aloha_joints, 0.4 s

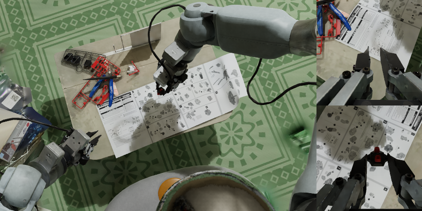R joints -152 -60 91 80 33 2 -54, 417 -36 67, -27 39 -88, 83 56 0, 26. L joints 89 -24 -26 -122 -33 25 25, 326 178 100, 38 -57 -73, -83 -55 0, 14. Camera 128 46 1237, 21 -5 -98, -24 -97 0
[1.559, -0.422, -0.461, -2.132, -0.569, 0.441, 0.442, 0.15, -2.660, -1.045, 1.582, 1.399, 0.581, 0.040, -0.949, 0.29]

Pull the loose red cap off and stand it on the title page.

[1.234, -0.459, -0.177, -2.059, -0.459, 0.490, 0.562, 0.14, -2.779, -1.002, 1.603, 1.379, 0.759, 0.159, -0.845, 0.15]
